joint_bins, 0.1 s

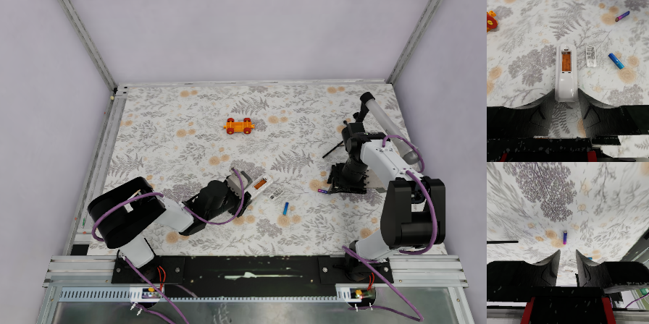R joints 2 88 56 -61 0 102, 245 -262 61, -3 0 -100, -99 16 3, 33. L joints -52 95 21 48 -3 -2, 235 17 19, 59 -67 -44, -75 -66 1, 46. Camera -179 -5 954, 50 3 -86, 0 -100 -3

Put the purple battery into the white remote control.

127 129 126 131 128 128 96 128 128 128 128 128 128 3
